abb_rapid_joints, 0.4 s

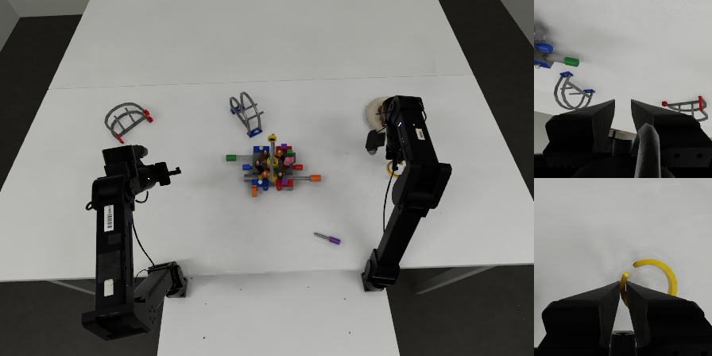R joints -10 115 104 -83 21 -78, 353 -417 55, -11 -33 -94, -94 34 -1, 7. L joints 12 60 65 -57 14 -1, 271 305 173, 64 -14 -76, -2 98 -20, 20. Camera -170 9 908, 49 0 -87, -3 -100 -2
T_ROB_R: MoveAbsJ [-9.9,115.0,103.6,-82.7,21.2,-77.5], vmax, fine, tool0;
T_ROB_R: g_MoveTo 6.6;
T_ROB_L: MoveAbsJ [11.6,60.4,65.4,-57.3,14.3,-0.7], vmax, fine, tool0;
T_ROB_L: g_MoveTo 20.1;

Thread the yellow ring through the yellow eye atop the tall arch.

T_ROB_R: MoveAbsJ [-7.5,115.0,106.6,-81.6,14.4,-74.5], vmax, fine, tool0;
T_ROB_R: g_MoveTo 0.0;
T_ROB_L: MoveAbsJ [9.2,64.3,65.2,-48.6,19.9,-5.6], vmax, fine, tool0;
T_ROB_L: g_MoveTo 20.2;
